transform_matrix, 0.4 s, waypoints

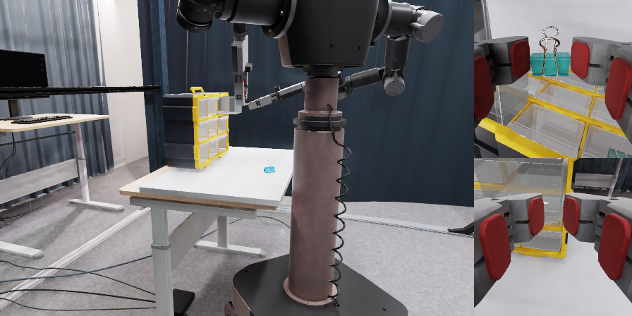R 589 -60 249, 54 77 -34, 82 -57 -1, 26. L 458 52 282, 34 -20 -92, -72 57 -39, 38. Camera -808 679 355, 88 -42 -23, -43 -90 0
right matrix: 0.204 0.819 0.537 0.589 0.278 -0.574 0.770 -0.060 0.939 -0.008 -0.345 0.249; gripper: 0.026
left matrix: -0.605 -0.720 0.340 0.458 -0.794 0.574 -0.199 0.052 -0.052 -0.391 -0.919 0.282; gripper: 0.038

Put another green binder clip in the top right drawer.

right matrix: 0.204 0.819 0.537 0.587 0.275 -0.574 0.771 -0.058 0.940 -0.010 -0.342 0.245
left matrix: -0.604 -0.703 0.375 0.477 -0.793 0.574 -0.202 0.053 -0.073 -0.420 -0.905 0.298
